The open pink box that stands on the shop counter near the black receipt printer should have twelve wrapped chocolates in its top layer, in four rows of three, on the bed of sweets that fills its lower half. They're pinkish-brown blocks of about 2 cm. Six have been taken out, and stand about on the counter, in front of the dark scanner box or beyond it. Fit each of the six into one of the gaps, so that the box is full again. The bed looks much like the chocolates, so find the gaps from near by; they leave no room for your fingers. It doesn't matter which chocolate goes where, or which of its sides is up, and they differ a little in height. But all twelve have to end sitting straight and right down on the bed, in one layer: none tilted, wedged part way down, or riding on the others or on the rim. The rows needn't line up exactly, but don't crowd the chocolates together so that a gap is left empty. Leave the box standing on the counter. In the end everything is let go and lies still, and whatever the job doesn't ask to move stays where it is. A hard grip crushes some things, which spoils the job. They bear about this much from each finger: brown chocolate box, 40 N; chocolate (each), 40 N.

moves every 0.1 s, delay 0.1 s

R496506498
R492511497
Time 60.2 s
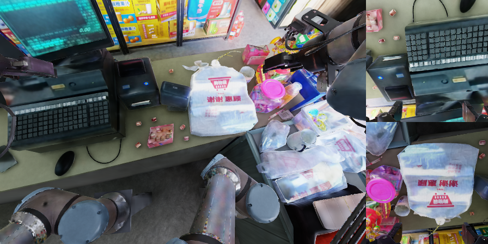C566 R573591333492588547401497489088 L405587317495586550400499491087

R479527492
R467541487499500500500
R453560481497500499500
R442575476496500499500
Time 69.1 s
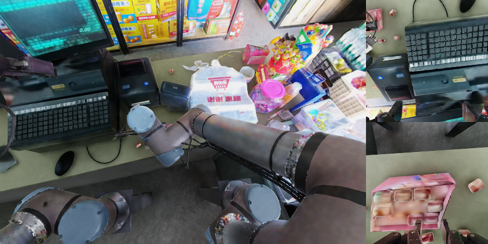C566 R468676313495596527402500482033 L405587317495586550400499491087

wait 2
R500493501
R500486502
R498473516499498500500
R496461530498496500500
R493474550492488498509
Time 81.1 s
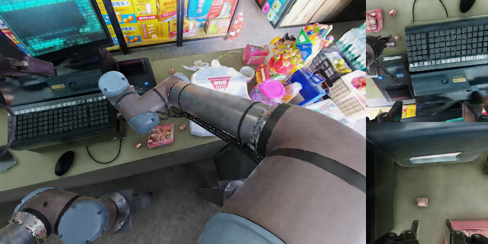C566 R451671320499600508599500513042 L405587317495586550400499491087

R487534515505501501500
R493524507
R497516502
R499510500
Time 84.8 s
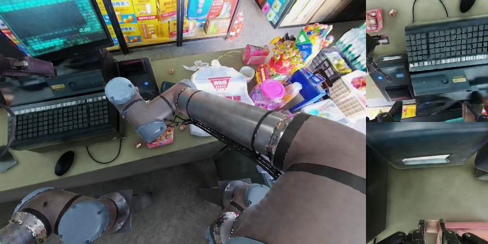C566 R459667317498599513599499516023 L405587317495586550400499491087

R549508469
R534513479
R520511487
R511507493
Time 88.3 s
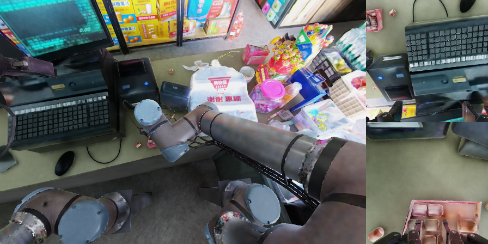C566 R474677308497599514598500519033 L405587317495586550400499491087

R501497500
R501494500
R505485501
R509476504
R523471510500508500500
R536469516500516500500
R551475523500538500508
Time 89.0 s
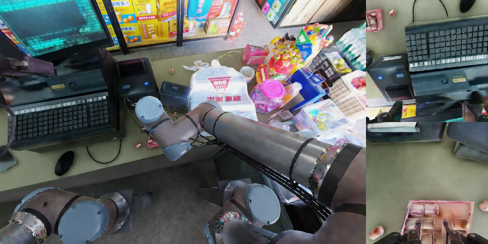C566 R477673309498599513599500517033 L405587317495586550400499491087

R563482528500558500508
R568494529500568500509
R569504528500573500509
R559516524500561500500
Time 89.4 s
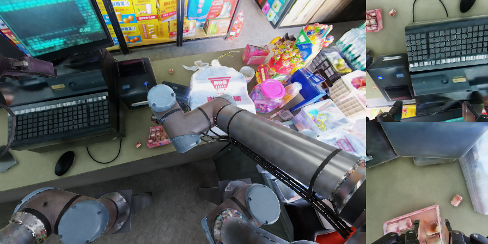C566 R490669315503599513597500477040 L405587317495586550400499491087

R550525520500548499500
R536529514500531499500
R525531509500518499500
R515526505500509500500
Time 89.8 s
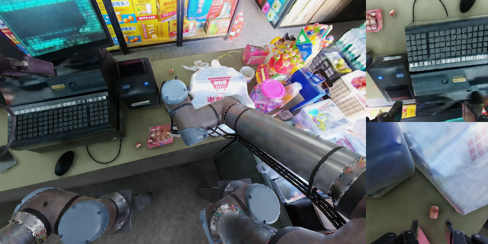C566 R502673321508599511579500438042 L405587317495586550400499491087

R509521502500504500500
R505514501
R502509500
R501505500
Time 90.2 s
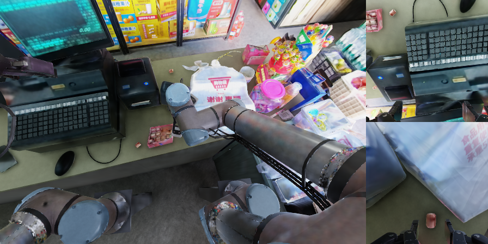C566 R505679322509599510575500434042 L405587317495586550400499491087

R501503499
hold
hold
hold
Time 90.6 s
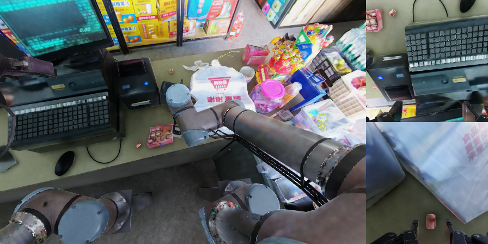C566 R505680322509599510575500434042 L405587317495586550400499491087

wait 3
R500506501
R499512501
R499520501500501500490
R499526500500501500490
R499525500500501500490
R500521500
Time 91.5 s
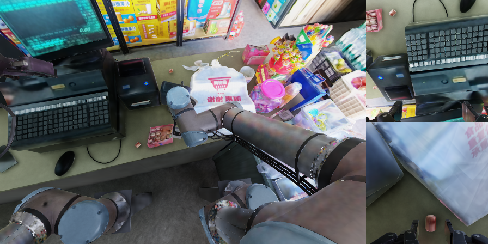C566 R505684322509599510575500433038 L405587317495586550400499491087

R500515500
R500509500
R500505500500500500469
R500502500500500500469
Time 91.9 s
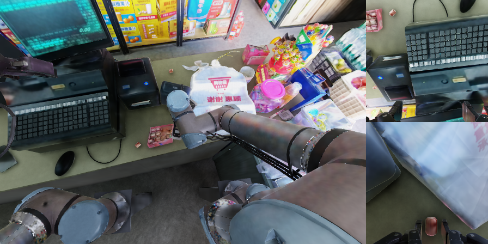C566 R505688322509599510574500433032 L405587317495586550400499491087

R500501500500500500469
hold
R500500500500500500481
R500500500500500500484
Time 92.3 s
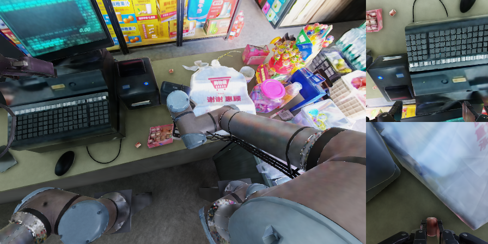C566 R505688322509599510574500433017 L405587317495586550400499491087

R500500500500500500484
R500494500500500500484
R499488500
R498470499500502500490
R495452500500504500490
R482434497501524500490
